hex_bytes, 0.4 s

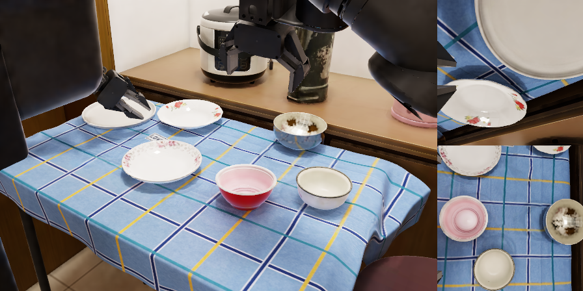R 74 252 656, 3 97 23, 87 9 -49, 107. L -197 430 953, 65 70 30, 64 -72 27, 22. Camera 496, 0 49 87, 100 0 0

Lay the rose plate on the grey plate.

80080080080080080000080D7F483B7D982E7B9CB3
